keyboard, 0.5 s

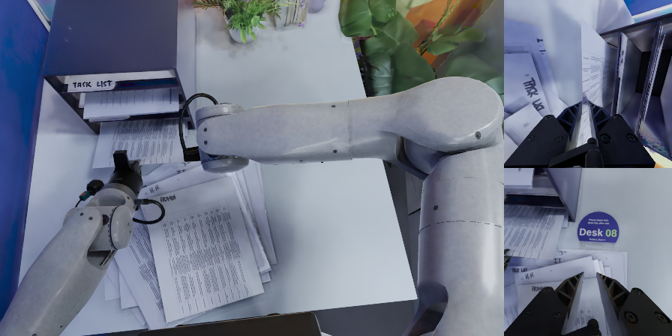R -75 742 309, -10 96 27, 99 6 15, 19. L -264 786 312, 0 67 74, -5 -74 67, 9. Camera 853, 0 93 36, 100 0 0

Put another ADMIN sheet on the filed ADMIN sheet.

R> d29 f8 s63 i2 q3 l1 L> a4 f7 w45 k2 x9
